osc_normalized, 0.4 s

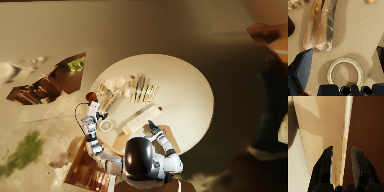R 340 -42 67, 85 53 -2, 0 4 100, 24. L 374 282 167, 73 -30 -62, -35 -94 4, 84. Camera -164 -21 1171, 55 1 -83, -1 -100 -2

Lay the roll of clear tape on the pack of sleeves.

[-0.156, -0.210, 0.010, 0.018, 0.031, 0.001, 0.43, -0.021, 0.031, -0.073, 0.015, 0.031, 0.037, -0.66]
